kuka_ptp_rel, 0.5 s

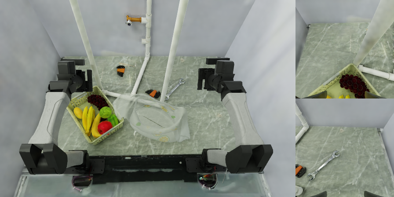R joints 1 72 72 -41 0 -1, 336 -303 232, 75 1 -66, 2 -100 1, 74. L joints 0 73 70 -41 -1 1, 336 309 216, 73 1 -69, 0 -100 -2, 74. Camera -177 18 953, 52 -3 -86, -2 -100 3

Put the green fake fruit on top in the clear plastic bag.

L: PTP_REL {A1 -2.38, A2 4.05, A3 3.90, A4 -13.36, A5 5.05, A6 6.30}
